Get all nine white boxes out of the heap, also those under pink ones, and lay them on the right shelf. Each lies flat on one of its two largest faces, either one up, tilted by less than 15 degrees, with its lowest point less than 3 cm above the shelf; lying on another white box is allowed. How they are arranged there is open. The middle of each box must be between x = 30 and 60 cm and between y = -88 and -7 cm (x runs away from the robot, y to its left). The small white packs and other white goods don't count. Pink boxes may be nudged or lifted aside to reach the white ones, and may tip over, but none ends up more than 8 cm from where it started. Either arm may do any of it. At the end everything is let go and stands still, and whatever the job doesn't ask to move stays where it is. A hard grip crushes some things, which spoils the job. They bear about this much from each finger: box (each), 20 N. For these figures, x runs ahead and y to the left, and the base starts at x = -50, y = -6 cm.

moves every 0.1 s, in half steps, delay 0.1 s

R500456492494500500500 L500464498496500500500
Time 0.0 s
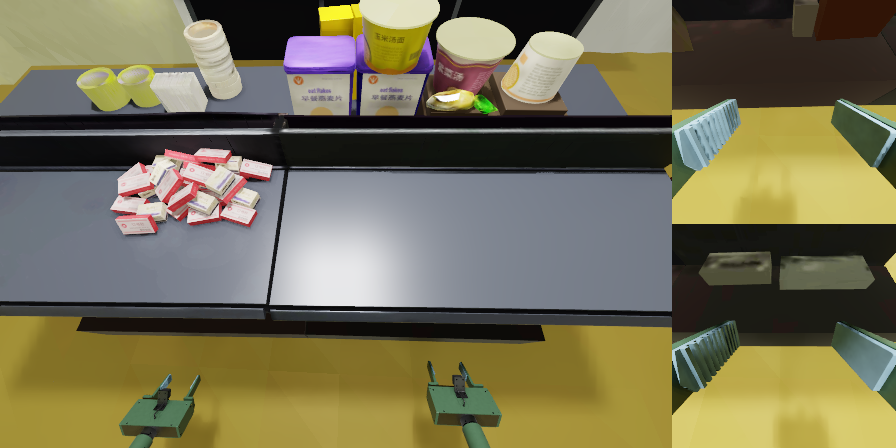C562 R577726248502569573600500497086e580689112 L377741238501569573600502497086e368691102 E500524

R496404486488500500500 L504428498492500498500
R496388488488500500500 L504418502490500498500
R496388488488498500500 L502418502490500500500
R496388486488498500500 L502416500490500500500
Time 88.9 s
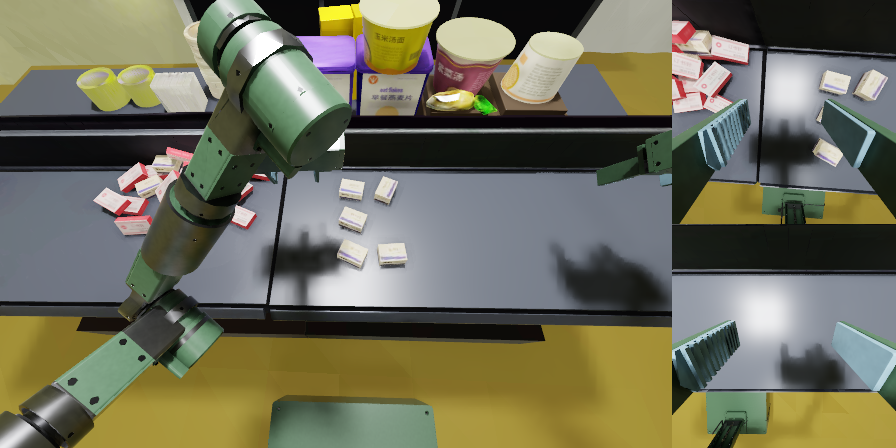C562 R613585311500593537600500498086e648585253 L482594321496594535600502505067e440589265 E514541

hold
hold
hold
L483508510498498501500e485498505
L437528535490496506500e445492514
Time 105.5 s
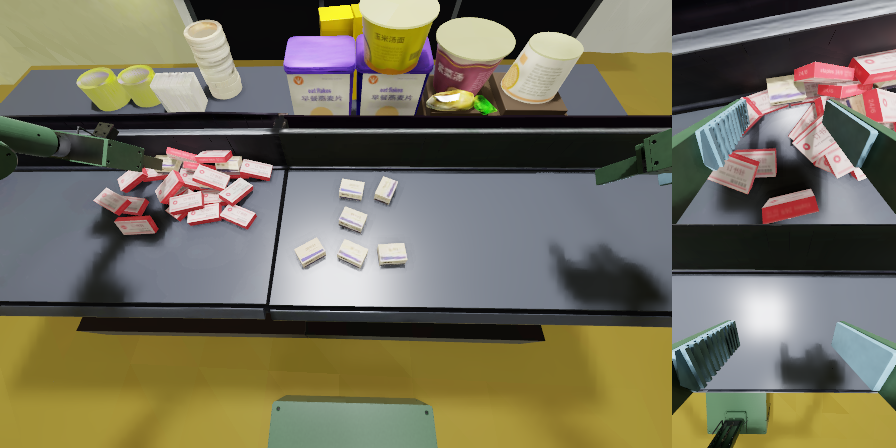C562 R612585312500593537600500498086e648585254 L396609343506585553598504482069e353588244 E514541

L500512510
L500510508
L500510508500500498500
L499510506
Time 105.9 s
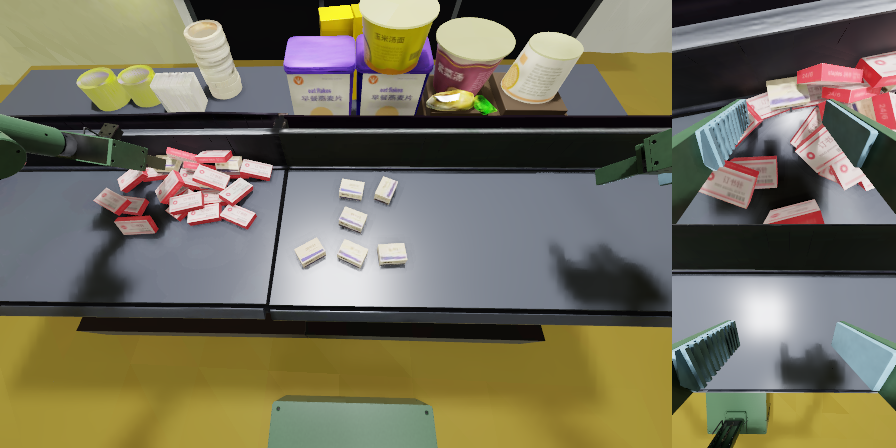C562 R612585312500593537600500498086e648585254 L396611346508585552598503481069e354589244 E514541

L499508506
L499506506500500498500
L501508506
L499508506
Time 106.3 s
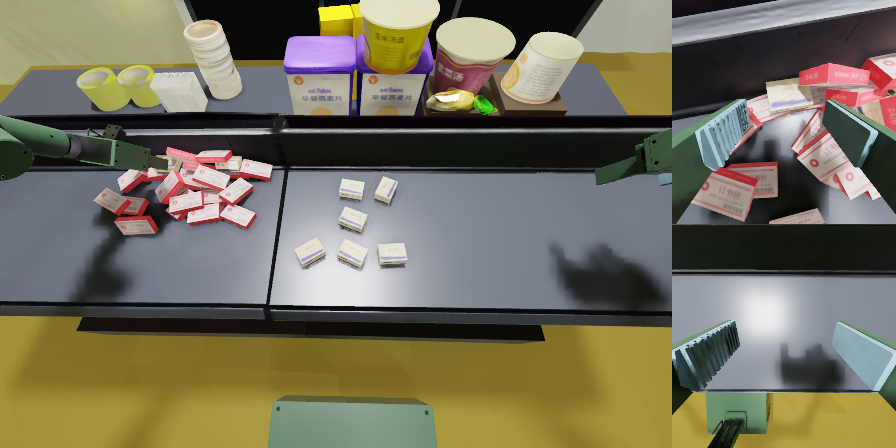C562 R612585312500593537600500498086e648585254 L396613347509585552598502481069e354590244 E514541

L501506504
L501506504
L501508504
L501508504
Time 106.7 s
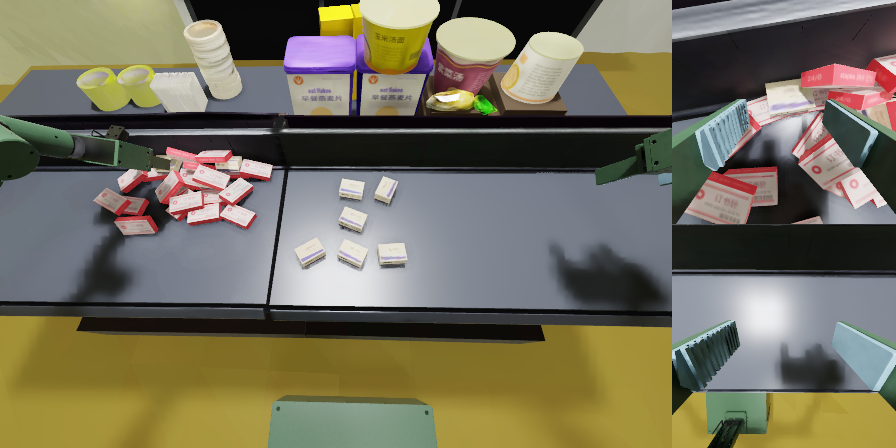C562 R612585312500593537600500498086e648585254 L396615348509585552598501481069e355591244 E514541

L501506504
L501506504
L501508504
L501504504
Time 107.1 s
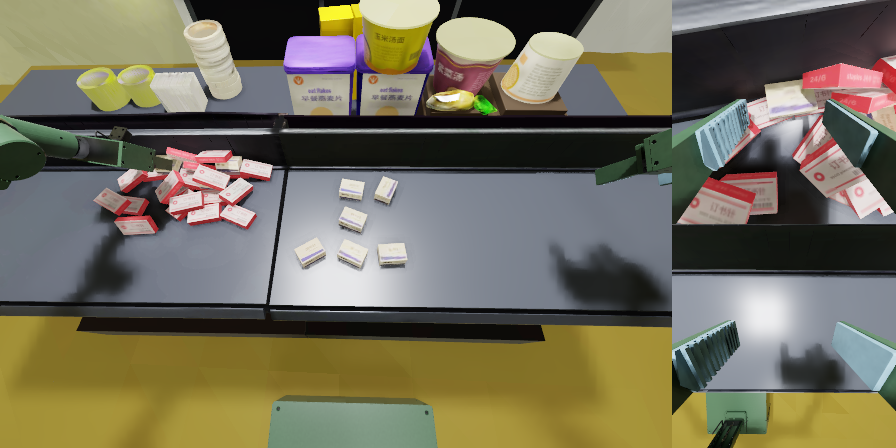C562 R612585312500593537600500498086e648585254 L396617349509585552598501481069e356591244 E514541

hold
hold
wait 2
L502504500
L503506503499502498500
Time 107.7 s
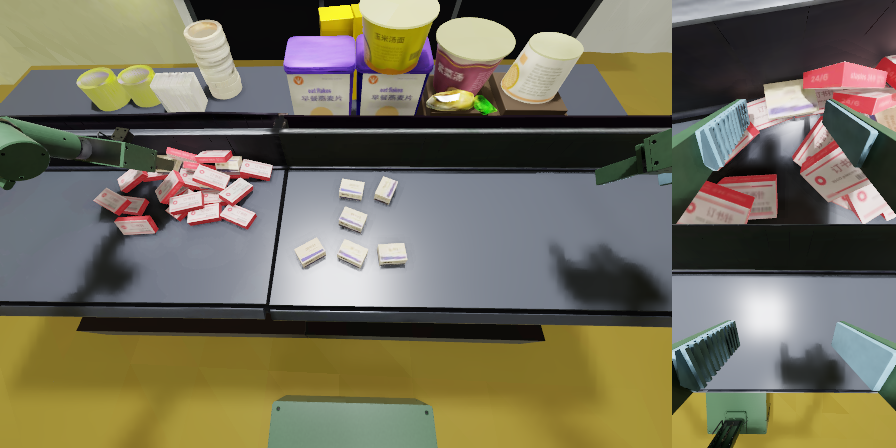C562 R612585312500593537600500498086e648585254 L396617349509585552598501481069e356591244 E514541

L503506503
L504506501
L503506503
L501508504
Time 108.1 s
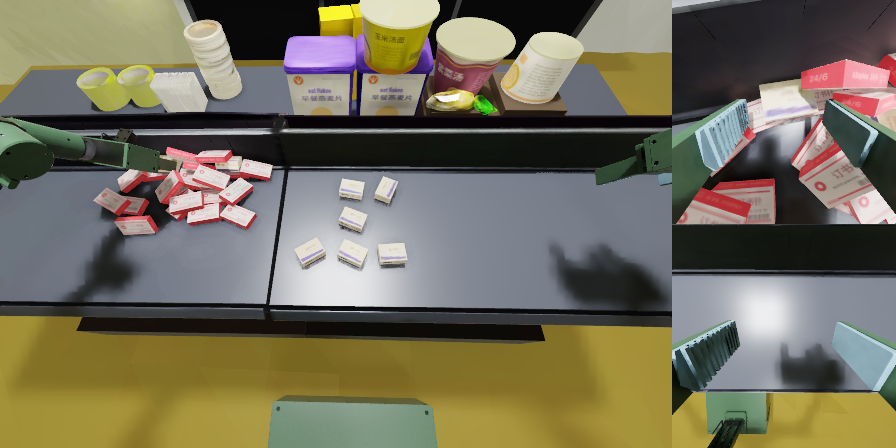C562 R612585312500593537600500498086e648585254 L397619350510585552598500480069e356592244 E514541

L501508504
L501506504
L501508504
L501508504
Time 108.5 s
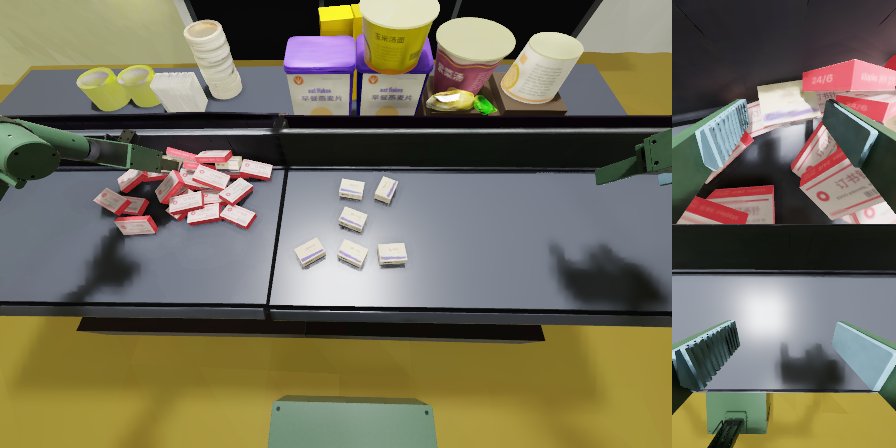C562 R612585312500593537600500498086e648585254 L397620351510585552598500481069e357592244 E514541

L501508504
L501506506
L501506504
L501504502
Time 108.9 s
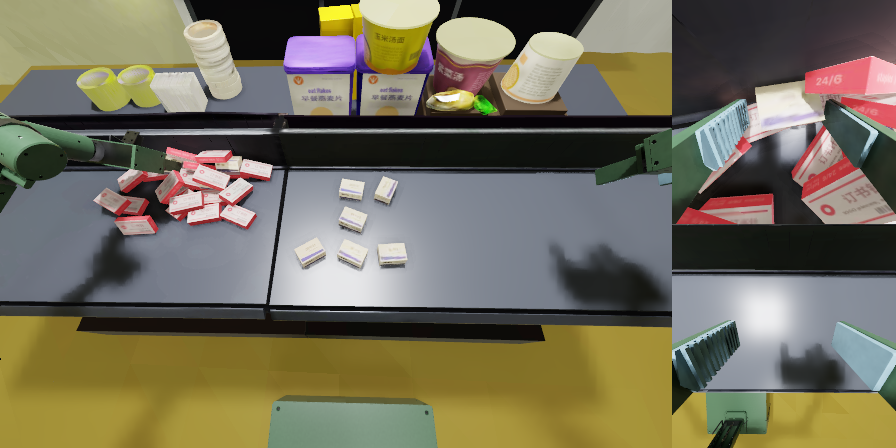C562 R612585312500593537600500498086e648585254 L397622352510585552598500481069e358593245 E514541

hold
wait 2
L500500500500500500495
L498500500500500500495
L498500500500500500491
